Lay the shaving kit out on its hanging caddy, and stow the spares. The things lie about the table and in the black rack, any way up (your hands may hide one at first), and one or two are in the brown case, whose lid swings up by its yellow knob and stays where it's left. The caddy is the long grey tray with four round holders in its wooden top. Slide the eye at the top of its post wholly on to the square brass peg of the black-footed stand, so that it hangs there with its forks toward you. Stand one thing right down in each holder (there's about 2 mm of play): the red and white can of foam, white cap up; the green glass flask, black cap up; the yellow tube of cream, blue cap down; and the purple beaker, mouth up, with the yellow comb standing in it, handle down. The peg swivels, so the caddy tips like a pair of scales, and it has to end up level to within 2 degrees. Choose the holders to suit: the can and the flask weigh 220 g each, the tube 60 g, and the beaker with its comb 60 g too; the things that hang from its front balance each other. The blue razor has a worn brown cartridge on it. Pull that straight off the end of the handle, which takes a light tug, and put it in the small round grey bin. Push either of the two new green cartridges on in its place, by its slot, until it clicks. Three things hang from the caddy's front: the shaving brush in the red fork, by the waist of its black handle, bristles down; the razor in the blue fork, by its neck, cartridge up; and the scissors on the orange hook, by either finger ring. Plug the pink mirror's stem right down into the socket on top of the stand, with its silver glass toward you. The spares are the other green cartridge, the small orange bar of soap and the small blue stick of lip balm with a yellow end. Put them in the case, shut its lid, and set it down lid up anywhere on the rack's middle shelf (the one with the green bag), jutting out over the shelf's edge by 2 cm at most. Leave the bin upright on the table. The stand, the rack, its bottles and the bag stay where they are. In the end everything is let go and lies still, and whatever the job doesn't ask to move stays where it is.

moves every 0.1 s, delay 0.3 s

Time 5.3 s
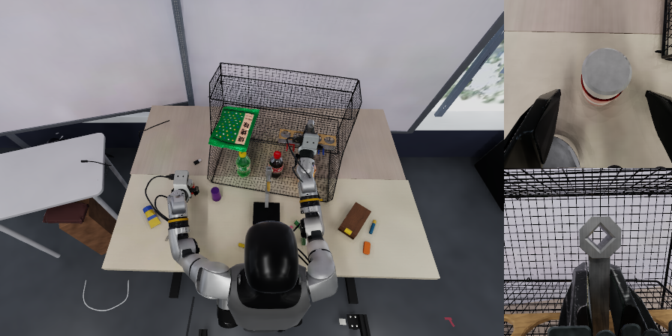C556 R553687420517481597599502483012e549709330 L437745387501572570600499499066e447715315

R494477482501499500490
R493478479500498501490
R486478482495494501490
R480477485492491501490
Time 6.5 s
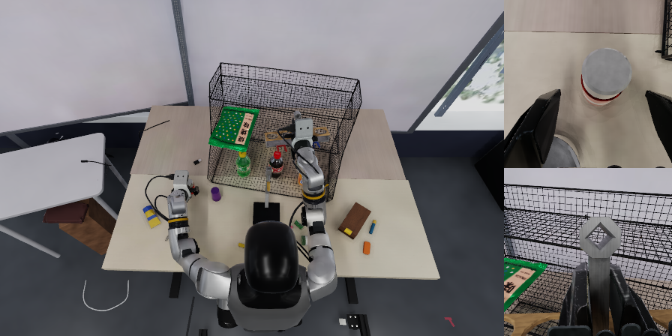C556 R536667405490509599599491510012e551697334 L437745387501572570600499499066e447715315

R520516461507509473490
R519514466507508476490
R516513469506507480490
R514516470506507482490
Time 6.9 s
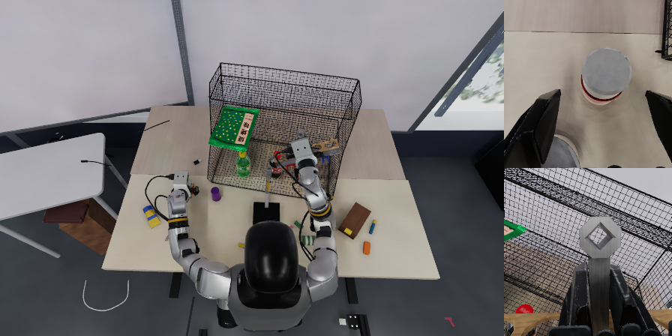C556 R542674392500506600592461502012e558702331 L437745387501572570600499499066e447715315

R498525470506503492490
R488532470507501501490
R473535473509498514490
R467533476511498522490e492538475
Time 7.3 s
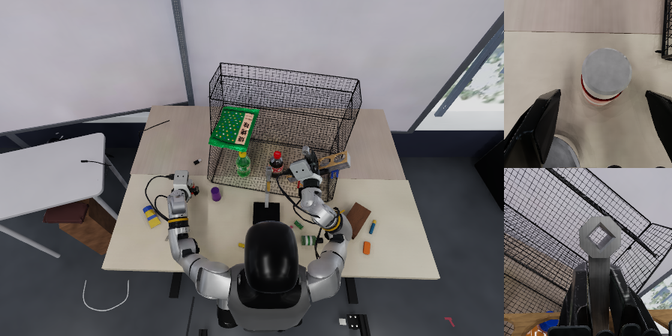C556 R547681380509495599578438490012e568708324 L437745387501572570600499499066e447715315

R463532480512497527490e495531474
R462533482510496527490
R462534484509496526490
R463532484510496525490
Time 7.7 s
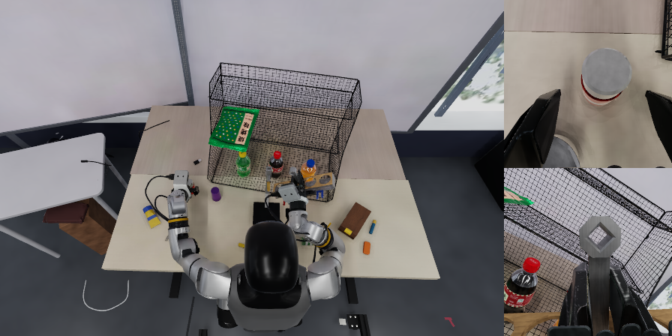C556 R534694371504487599589456491012e565721317 L437745387501572570600499499066e447715315

R468529486509496522490
R471526487509496520490
R482517491506498514490e483514482
R490512494504500509490e487511484
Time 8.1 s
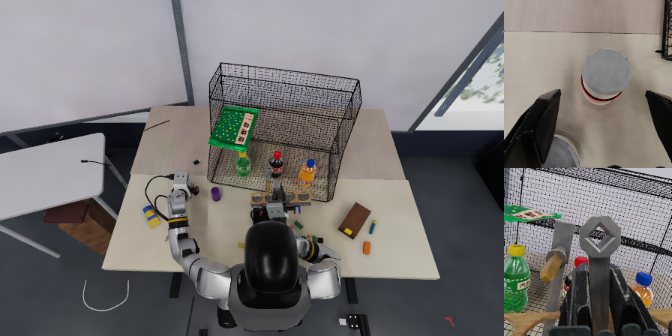C556 R520706365502480598599485495012e561729309 L437745387501572570600499499066e447715315

R499505497502501504490
R502501499502502502490
R503501500
R504502500
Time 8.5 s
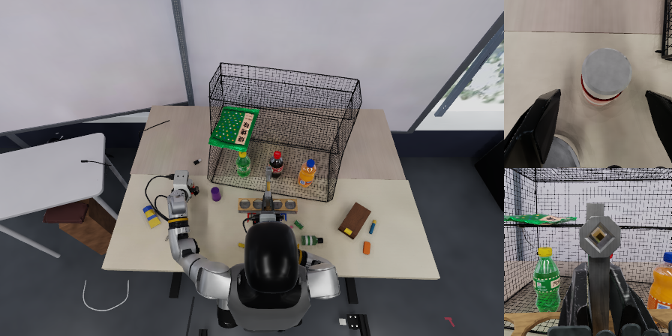C556 R514711363502475597600497497012e557732305 L437745387501572570600499499066e447715315

R504502500
R504502500
R503501500
R503500500
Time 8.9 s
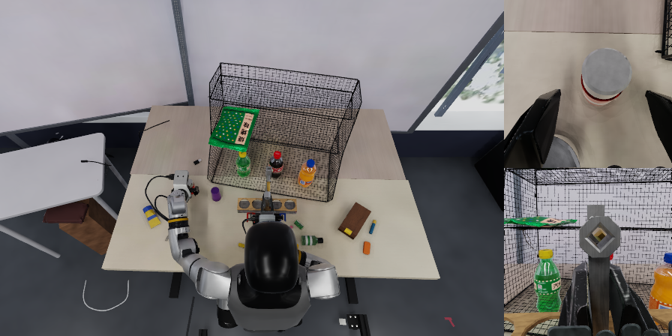C556 R513711363502474597600497497012e556733304 L437745387501572570600499499066e447715315

R502500500
hold
hold
hold
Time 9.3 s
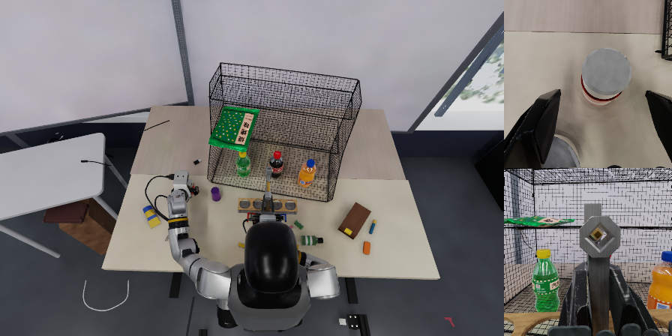C556 R514711363504474597600498496012e556733304 L437745387501572570600499499066e447715315

hold
R500500502499499500490
R500501503499499501490
R500502507
R499502511498499501490
R500502514
